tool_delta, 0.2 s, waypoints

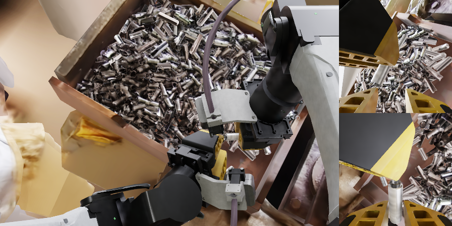R 120 570 192, -23 96 -17, -15 14 98, 14. L 81 579 172, 63 35 70, 22 78 -59, 27. Camera 702, 0 93 37, 100 0 0

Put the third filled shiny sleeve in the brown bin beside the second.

R528498507502500492486 L503500500500501500499
